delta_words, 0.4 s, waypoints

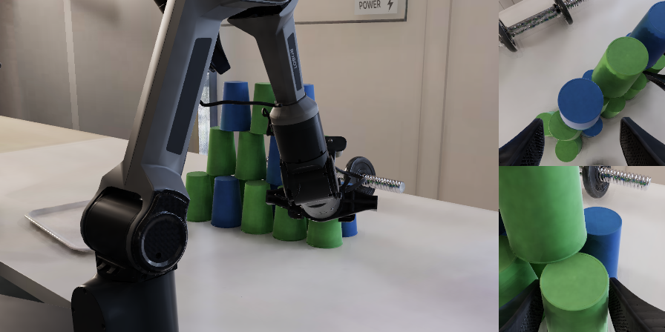R 121 262 882, 21 44 88, 97 0 -23, 49. L -55 39 1004, 54 83 15, 26 0 -97, 58. Camera 321, 0 21 98, 100 0 0

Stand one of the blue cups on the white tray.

R right 0 tipaway 0 close 4 L right 32 down 41 away 9 tipaway 0 open 1
